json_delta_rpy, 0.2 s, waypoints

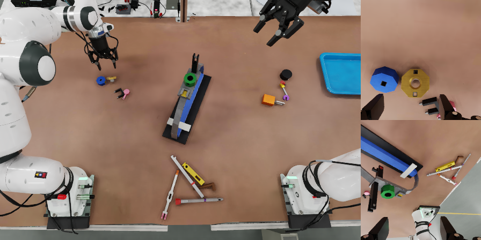R 407 -234 497, -37 52 -77, -90 -39 17, 69. L 581 414 82, -43 -7 -90, 15 -99 0, 74. Camera -88 36 1046, 36 0 -93, -1 -100 0

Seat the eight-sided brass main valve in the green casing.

{"right": {"position": {"x": 1.5, "y": 1.4, "z": -0.6}, "rotation": {"roll": -0.1, "pitch": 0.0, "yaw": 0.1}, "grip": 0.80}, "left": {"position": {"x": 2.3, "y": -0.9, "z": -0.9}, "rotation": {"roll": 0.0, "pitch": 0.0, "yaw": 0.1}}}
